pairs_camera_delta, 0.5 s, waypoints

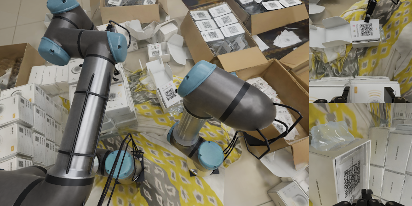R 138 -72 988, -88 16 44, -47 -25 -85, 1. L -170 -153 719, 27 39 88, 24 86 -46, 56. Camera 973, -2 -46 -89

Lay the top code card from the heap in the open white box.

R: position x=+0 y=+1 z=+3 rotation rx=-0.2 ry=-0.2 rz=+0.0 grip=+18 | L: position x=+0 y=+0 z=+0 rotation rx=-0.1 ry=+0.0 rz=-0.1
